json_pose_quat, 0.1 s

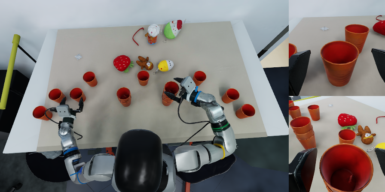R 311 -148 201, 62 72 -33, 76 -65 2, 81. L 329 337 101, 99 -8 -10, -8 -100 0, 81. Camera 2 1 872, 38 -3 -93, -9 -100 0
{"right": {"position": [0.311, -0.148, 0.201], "rotation": [0.235, -0.736, -0.348, -0.531], "gripper": 0.081}, "left": {"position": [0.329, 0.337, 0.101], "rotation": [0.029, 0.741, -0.029, 0.671], "gripper": 0.081}}

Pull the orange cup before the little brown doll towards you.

{"right": {"position": [0.329, -0.120, 0.232], "rotation": [0.220, -0.742, -0.303, -0.556], "gripper": 0.082}, "left": {"gripper": 0.082}}
